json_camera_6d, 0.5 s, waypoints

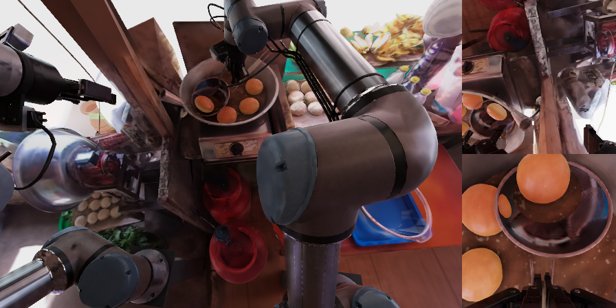R 17 -280 758, 0 42 91, -54 -76 35, 6. L -314 -128 462, 13 -3 99, -99 -7 13, 88. Camera 759, -5 -47 -88
{"right": {"position": [0.017, -0.280, 0.758], "rotation": [-0.840, 0.492, -0.231, -0.543, -0.763, 0.351], "gripper": 0.006}, "left": {"position": [-0.314, -0.128, 0.462], "rotation": [-0.063, 0.997, 0.040, -0.989, -0.068, 0.129], "gripper": 0.088}}

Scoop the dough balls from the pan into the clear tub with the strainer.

{"right": {"position": [0.018, -0.285, 0.751], "rotation": [-0.838, 0.521, -0.164, -0.544, -0.766, 0.343], "gripper": 0.000}, "left": {"position": [-0.314, -0.128, 0.462], "rotation": [-0.063, 0.997, 0.040, -0.989, -0.068, 0.129], "gripper": 0.088}}
